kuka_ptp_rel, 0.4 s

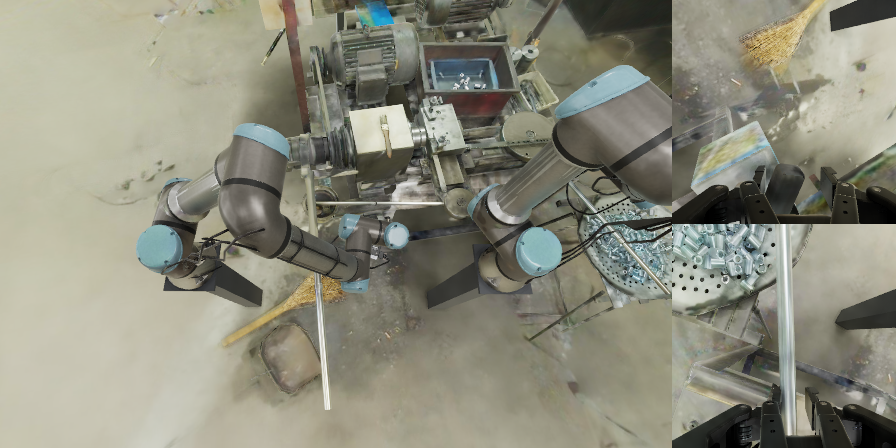R joints 31 -88 137 -138 -90 -88, 305 -749 825, 0 0 -100, -48 88 0, 26. L joints -6 -45 100 -128 -70 -83, 172 -69 670, 37 24 -89, 20 92 34, 56. Camera -237 12 1846, 34 2 -94, 1 -100 -2

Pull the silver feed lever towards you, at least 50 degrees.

R: PTP_REL {A1 0.24, A2 -1.85, A3 1.81, A4 0.10, A5 0.02, A6 4.62}
R: GRIP(25.9)
L: PTP_REL {A1 -0.02, A2 0.05, A3 -0.03, A4 0.00, A5 0.00, A6 0.00}
L: GRIP(55.5)
